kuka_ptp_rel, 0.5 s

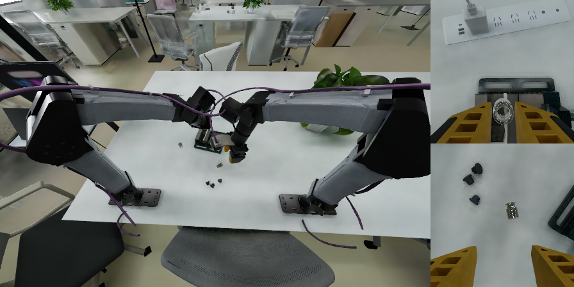R joints 53 102 77 -59 -21 -54, 162 -37 105, -22 30 -93, 94 33 -11, 49. L joints -46 100 69 -27 -18 -28, 335 78 111, 58 -15 -80, -22 -98 2, 18. Camera -79 2 554, 55 4 -83, 4 -100 -2

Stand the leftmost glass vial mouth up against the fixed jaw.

R: PTP_REL {A1 1.65, A2 2.65, A3 -2.13, A4 4.76, A5 0.25, A6 -2.96}
R: GRIP(49.8)
L: PTP_REL {A1 -0.01, A2 -0.06, A3 -0.13, A4 0.08, A5 0.04, A6 0.10}
L: GRIP(13.9)
